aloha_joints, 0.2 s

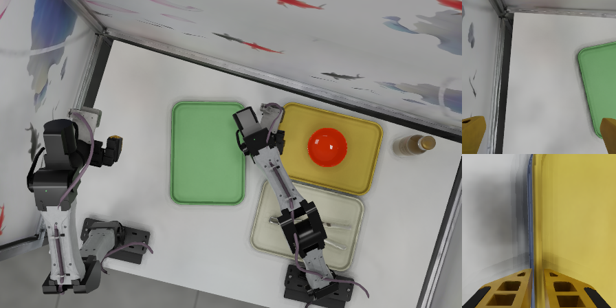R joints 38 132 104 -61 24 37, 392 -87 37, 26 -30 -92, -2 -95 30, 8. L joints 14 76 97 -83 7 12, 275 355 321, 49 0 -87, 0 -100 0, 94. Camera 255 1 1543, 4 2 -100, 22 -98 -1
[0.237, 1.325, 1.698, -1.446, 0.129, 0.210, 1.00, 0.660, 2.306, 1.819, -1.066, 0.412, 0.640, 0.08]

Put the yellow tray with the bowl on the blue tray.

[0.237, 1.325, 1.698, -1.446, 0.129, 0.210, 1.00, 0.662, 2.311, 1.809, -1.057, 0.415, 0.639, 0.00]
